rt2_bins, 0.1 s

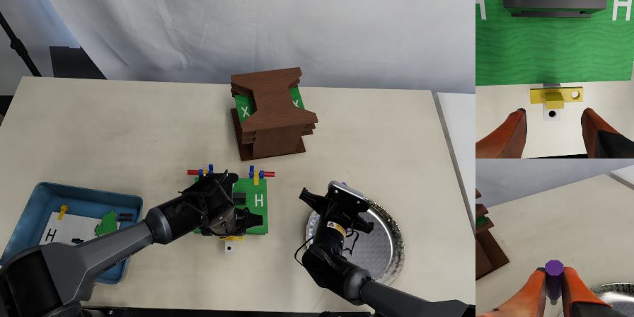R 301 -257 177, 85 -36 -40, -42 -90 -8, 12. L 211 2 154, 9 -10 -99, 1 -99 10, 39. Camera 7 -12 878, 46 -1 -89, 3 -100 2

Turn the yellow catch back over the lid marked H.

0 128 128 128 128 128 128 255 128 128 126 129 129 127 153
